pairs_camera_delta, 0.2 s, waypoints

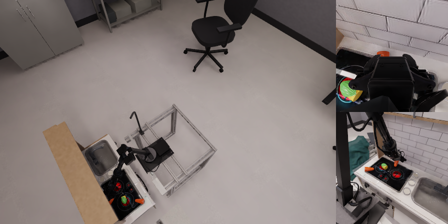R -390 546 1169, -40 85 34, -81 -50 30, 45. Camera 1350, 0 -49 -87

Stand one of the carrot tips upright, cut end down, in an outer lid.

position x=+12 y=+20 z=-3 rotation rx=+0.3 ry=-1.4 rz=-2.1 grip=-1
